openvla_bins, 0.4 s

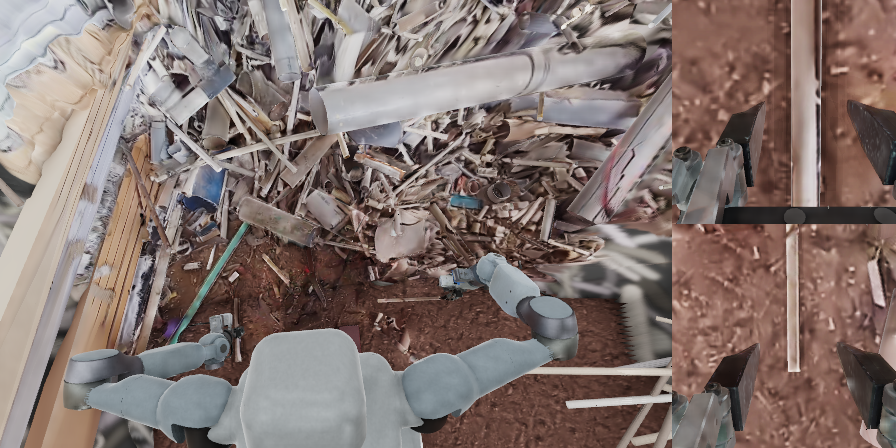R 406 265 1417, -33 40 85, -5 -91 41, 50. L -401 415 1437, -4 8 100, 99 -15 6, 51. Camera 1522, -1 -41 -91

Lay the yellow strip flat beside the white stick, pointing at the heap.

128 128 128 128 128 128 127 147 92 119 128 120 105 132
